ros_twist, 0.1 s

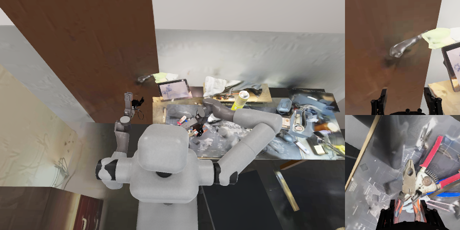R 331 -174 79, -11 11 -99, 87 49 -4, 47. L 567 236 108, 94 -14 -31, -15 -99 0, 70. Camera -164 -32 1217, 48 1 -88, 3 -100 0

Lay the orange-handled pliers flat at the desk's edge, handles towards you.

right_twist: {linear: {x: -0.033, y: -0.065, z: -0.005}, angular: {x: 0.09, y: 0.07, z: -1.33}}
right_gripper: {position: 0.002}
left_twist: {linear: {x: 0.000, y: 0.000, z: 0.000}, angular: {x: 0.00, y: 0.00, z: 0.00}}
left_gripper: {position: 0.070}
